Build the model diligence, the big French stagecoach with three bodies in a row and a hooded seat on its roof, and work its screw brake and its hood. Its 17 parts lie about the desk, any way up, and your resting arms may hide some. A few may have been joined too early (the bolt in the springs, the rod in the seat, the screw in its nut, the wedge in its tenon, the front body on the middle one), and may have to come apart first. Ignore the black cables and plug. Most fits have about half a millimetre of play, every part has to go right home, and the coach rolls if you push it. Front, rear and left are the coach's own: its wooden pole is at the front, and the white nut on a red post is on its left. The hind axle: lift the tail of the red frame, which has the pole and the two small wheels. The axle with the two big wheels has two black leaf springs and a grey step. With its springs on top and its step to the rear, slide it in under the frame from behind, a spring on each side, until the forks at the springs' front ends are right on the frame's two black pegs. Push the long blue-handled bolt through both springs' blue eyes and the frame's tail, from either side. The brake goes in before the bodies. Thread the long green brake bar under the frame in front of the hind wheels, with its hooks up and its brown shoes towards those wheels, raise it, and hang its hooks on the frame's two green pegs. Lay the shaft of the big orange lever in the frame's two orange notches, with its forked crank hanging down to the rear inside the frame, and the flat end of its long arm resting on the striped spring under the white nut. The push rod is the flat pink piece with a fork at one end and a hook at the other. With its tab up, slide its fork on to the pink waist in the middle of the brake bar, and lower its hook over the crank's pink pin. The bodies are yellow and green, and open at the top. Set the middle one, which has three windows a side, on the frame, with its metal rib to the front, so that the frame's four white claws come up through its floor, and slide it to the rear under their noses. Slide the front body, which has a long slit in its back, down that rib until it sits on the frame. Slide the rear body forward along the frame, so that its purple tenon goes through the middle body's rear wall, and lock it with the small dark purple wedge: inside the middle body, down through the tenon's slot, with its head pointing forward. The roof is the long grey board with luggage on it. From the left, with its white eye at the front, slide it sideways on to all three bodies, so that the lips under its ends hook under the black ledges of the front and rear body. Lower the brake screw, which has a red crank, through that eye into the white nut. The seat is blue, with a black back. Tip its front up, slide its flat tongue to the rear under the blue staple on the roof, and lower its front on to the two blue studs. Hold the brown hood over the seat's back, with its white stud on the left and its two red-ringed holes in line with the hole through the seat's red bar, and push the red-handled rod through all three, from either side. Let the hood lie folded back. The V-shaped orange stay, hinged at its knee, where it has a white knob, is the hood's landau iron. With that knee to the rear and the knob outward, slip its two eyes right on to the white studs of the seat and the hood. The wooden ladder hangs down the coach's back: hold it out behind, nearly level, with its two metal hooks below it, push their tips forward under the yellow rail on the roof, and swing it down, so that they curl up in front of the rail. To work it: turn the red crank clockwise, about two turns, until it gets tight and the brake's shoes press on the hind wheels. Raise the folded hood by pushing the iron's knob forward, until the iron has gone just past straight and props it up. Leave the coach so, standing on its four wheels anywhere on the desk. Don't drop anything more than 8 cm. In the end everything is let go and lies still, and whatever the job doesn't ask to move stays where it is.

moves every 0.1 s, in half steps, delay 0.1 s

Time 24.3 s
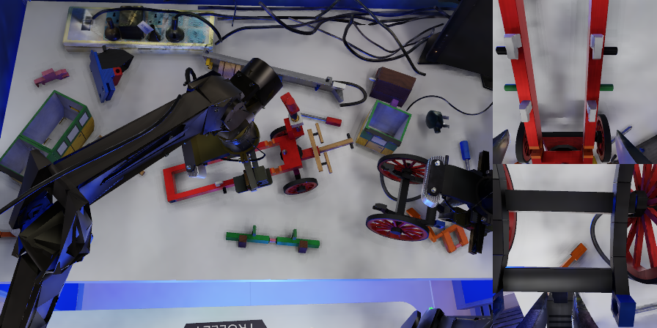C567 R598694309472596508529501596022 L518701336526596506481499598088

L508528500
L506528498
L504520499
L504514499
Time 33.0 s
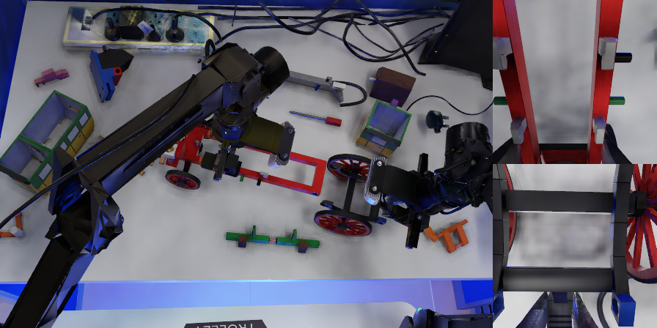C567 R578708314466594508528502596022 L507699336498600498474498404064

L501492504505504494490
L501494502503504497490
L501494502503504497490
L503490503503504495490
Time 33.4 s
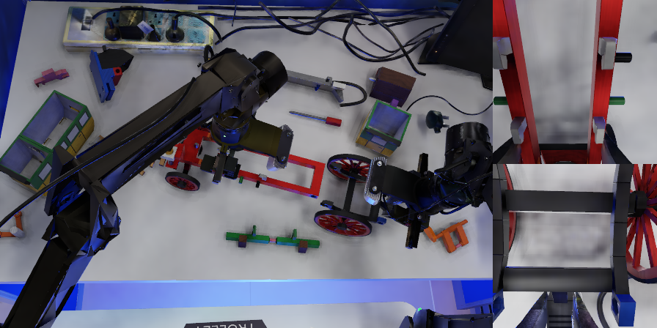C567 R578708314466594508528502596022 L506700336499600499473499404064

L505488503503504495490
L507488502501504496490
L505488503501504496490
L505488503501506496490
L505488503501506496490
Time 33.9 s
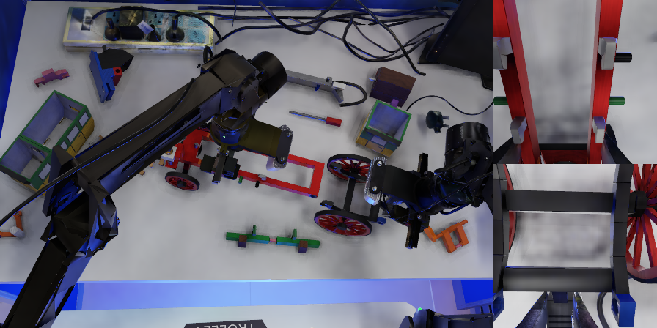C567 R578708314466594508528502596022 L506700336499600500473500404064

L504490501
L502492499
L500494500
L500494500
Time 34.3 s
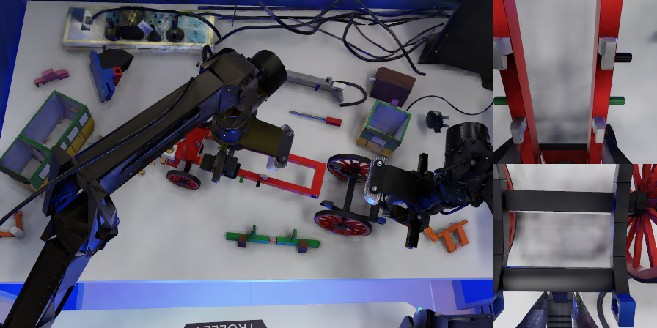C567 R578708314466594508528502596022 L507700336500600500471500404064

L500494500
L500496500
hold
hold
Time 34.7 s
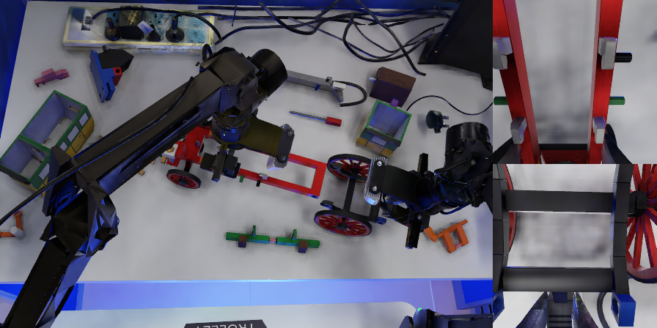C567 R578708314466594508528502596022 L507699336501600500471500404064

hold
R501502502501500502490
R503506501
R503506501
hold
R494502502
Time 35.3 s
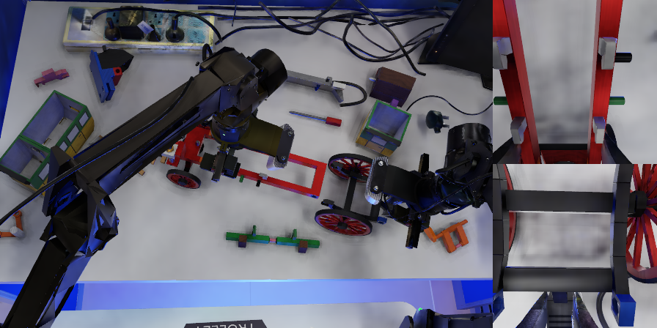C567 R579708315465593509529502596022 L507699336501600500471500404064

R489502504
R485502505
R485502505
R485502505
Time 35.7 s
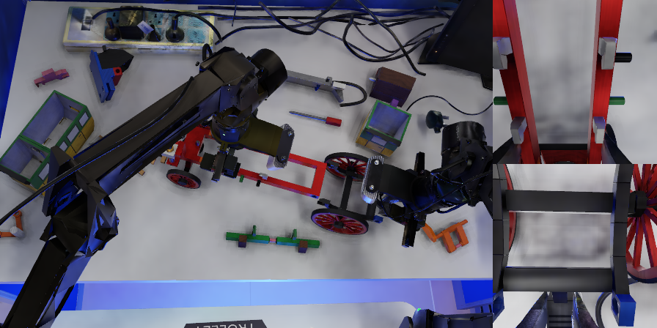C567 R576708315465593509528501596022 L507699336501600500471500404064

R485502505
R475502508
R468502510
R464502511
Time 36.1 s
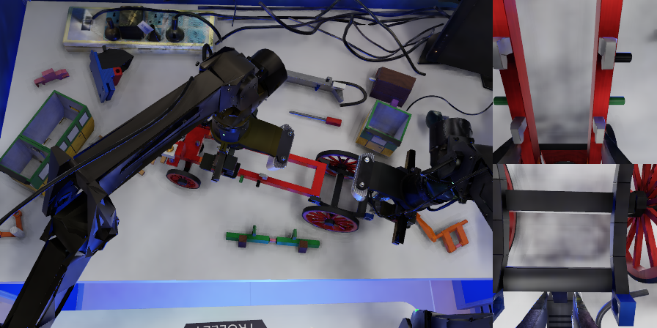C567 R571708317464593509528502596022 L507699336500600500470500404064

R464500513497502499490
R464500513
R471500513
R478502511
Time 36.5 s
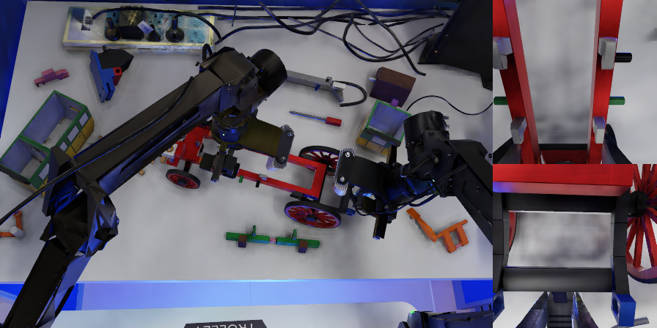C567 R565708318464593508528503596022 L507699336500600500470500405064

R490502507
R492502507
R490500507
R488502508
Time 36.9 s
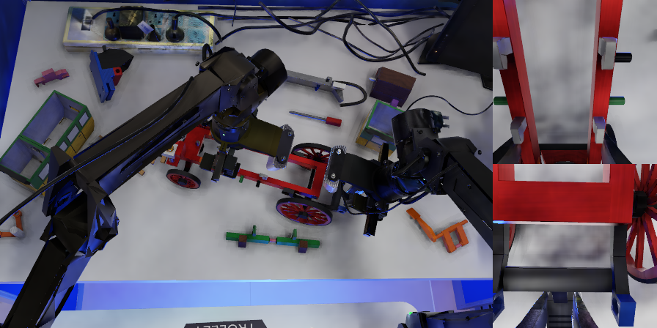C567 R561708319464593508529503596022 L507699336501600500470500404064

R490502507
R488502508
R492502507
R497502505
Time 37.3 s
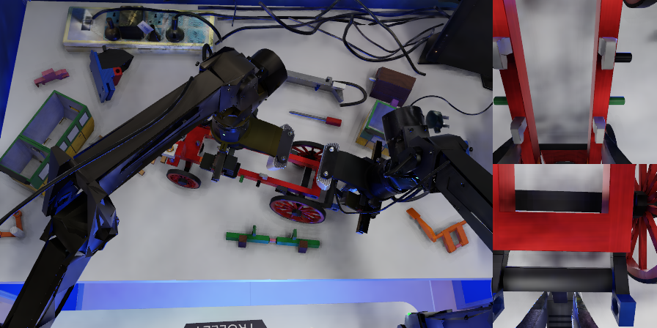C567 R558708320464593508529503596022 L507699336501600500471500404064

hold
hold
R503502503
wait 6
R503500501
R502500499
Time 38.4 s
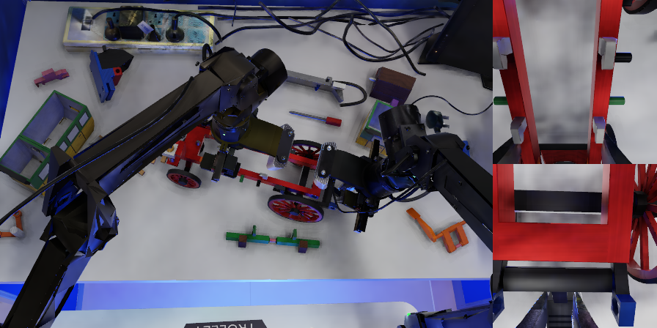C567 R558708321465593508528503596022 L507699336501600500471500404064

R496500501
R490500503
R485498505
R483500505
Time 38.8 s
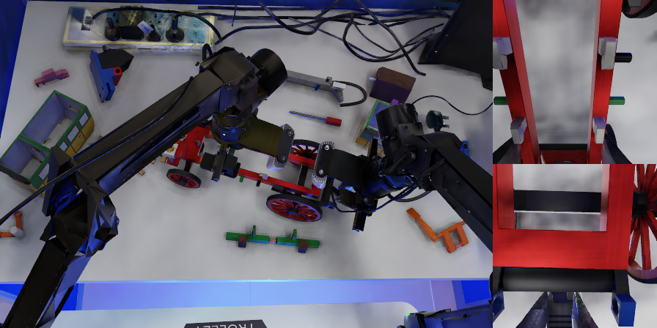C567 R557708321465593508528502596022 L507699336501600500471500404064

R483500505
R485500505
R485500505
R485500505
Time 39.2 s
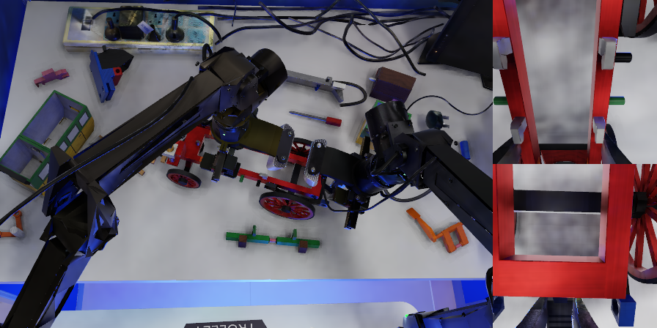C567 R554708322465593508528502596022 L507699336501600500471500404064

R483500505
R483500505
R483500505
R485500505
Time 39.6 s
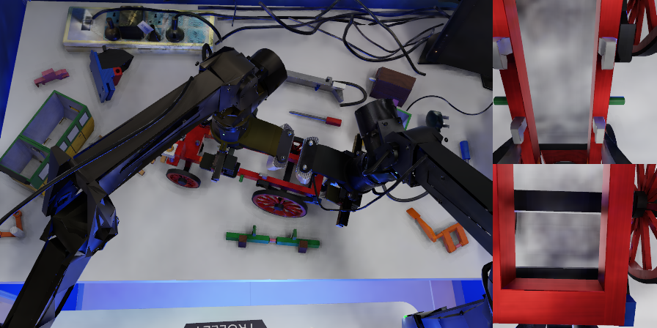C567 R551708323465593508528502596022 L507699337500600500471500404064

R490500503
R494500502
L506500498
R498496501499502498490 L504500499
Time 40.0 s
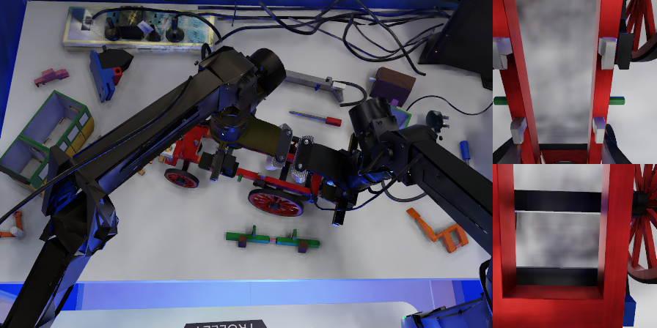C567 R549708323466594508527502596022 L506699337500600500471500404064

R500492500499502496490 L504500499
R501490497498502492490 L506500498
R501490496496500493490 L503500495
R499492496 L503500495
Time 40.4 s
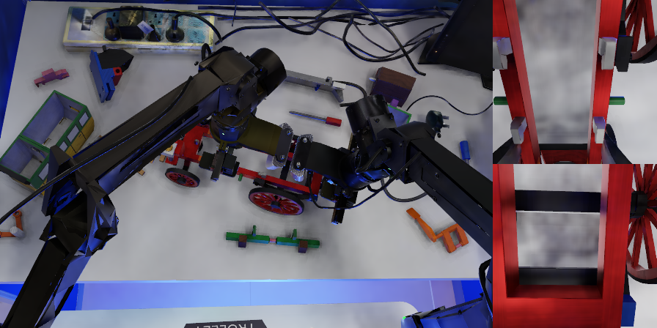C567 R550707324470595508528501596022 L507699337500600501471501404064

R499496496 L501498496
R495498497 L501498497
R491498499
R493498498
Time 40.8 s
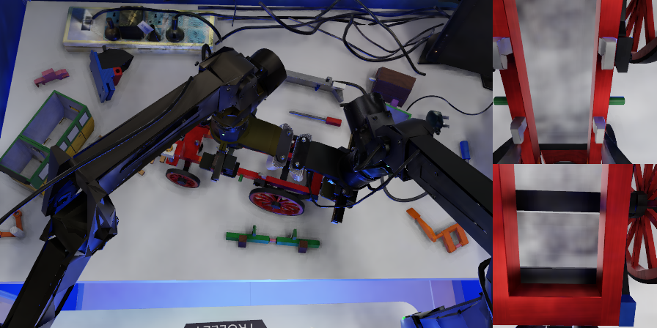C567 R550706324471596507528502596022 L507699337500600500471500404064

R496498499
R496496499
R496496499
R496498499
R496498499
R496498499
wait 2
R498500501 L502504499501500497490
R498502501502500499490 L502510499
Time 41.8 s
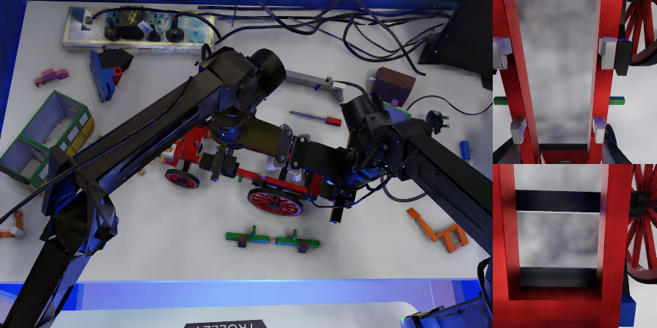C567 R549706323471596506528502596022 L506699336500600500471500404064

L503508501
L503506501
L503506501
L503504501
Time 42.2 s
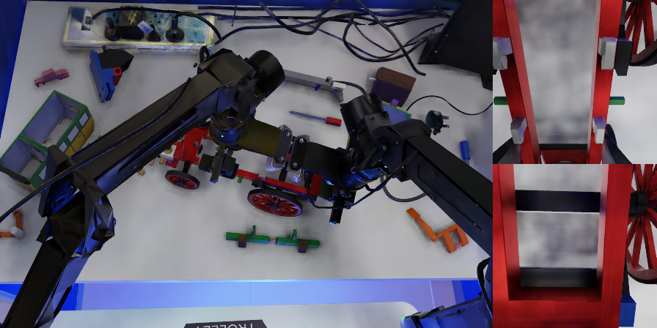C567 R549707323472596507528502596022 L506700336501600500471500404064

L503504501
L503504501
L503504501
hold
hold
